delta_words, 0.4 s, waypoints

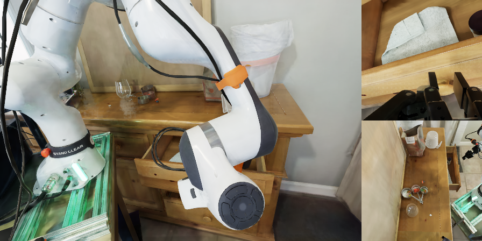R 28 434 440, -9 60 80, 84 48 -26, 23. Camera 349, -5 46 89, 99 11 0

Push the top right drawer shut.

R right 19 down 83 tipaway 10 cw 5 tipright 1 close 11
